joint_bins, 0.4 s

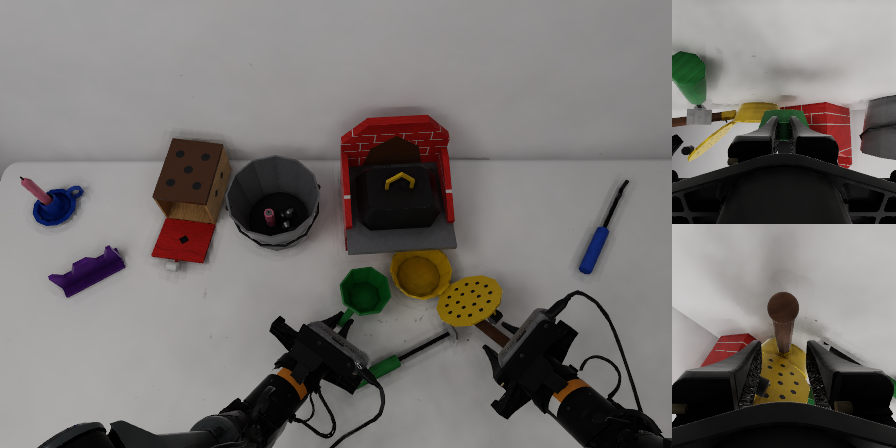R joints -1 92 -16 -36 -32 -20, 303 -236 63, 67 29 -68, -68 61 -41, 35. L joints -45 120 -40 -12 -48 3, 333 -9 49, 71 -52 -47, 60 80 1, 11. Camera 143 -3 776, 44 0 -90, 0 -100 0

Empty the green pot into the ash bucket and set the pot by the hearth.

128 128 128 128 128 128 91 128 128 128 128 128 128 0
